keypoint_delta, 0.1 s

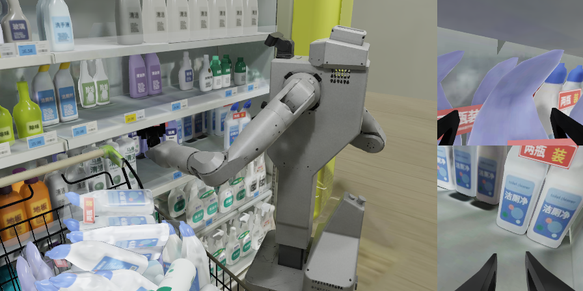R 183 604 2051, -92 18 36, 33 -18 93, 27. L -332 523 1780, -24 -38 89, 97 -5 24, 87. Camera 1031, 0 34 94, 100 0 0

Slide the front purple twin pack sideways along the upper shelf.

R500500500498501495501499504 L500500506461502490540498510
